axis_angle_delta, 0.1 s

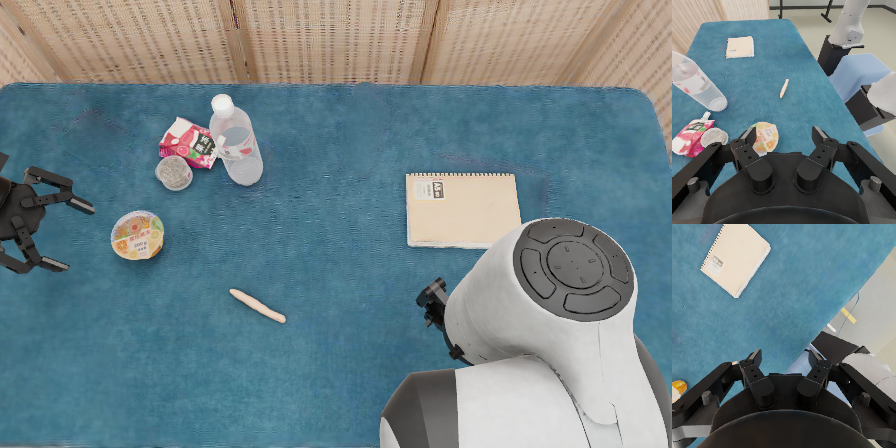R 353 -142 251, -1 -2 -100, -71 -70 2, 75. L 456 406 176, -10 -69 -72, -99 10 3, 85. Camera 256 -5 858, 37 4 -93, 12 -99 0

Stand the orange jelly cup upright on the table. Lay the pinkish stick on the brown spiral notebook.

right position: 0.7 2.3 -1.1; rotation: 0.12 0.05 0.99 6.5; gripper: 7.5
left position: 2.5 2.6 -2.8; rotation: -0.97 0.14 -0.21 7.6
